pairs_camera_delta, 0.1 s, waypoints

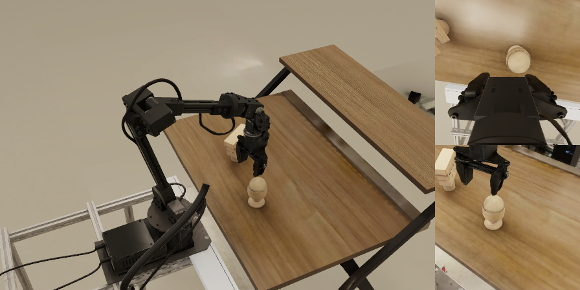R 77 47 1123, -1 77 63, 58 52 -63, 49. Camera 869, 0 -77 -64

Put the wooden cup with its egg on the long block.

position x=-3 y=+10 z=-3 rotation rx=+0.1 ry=+1.0 rz=+0.4 grip=+1
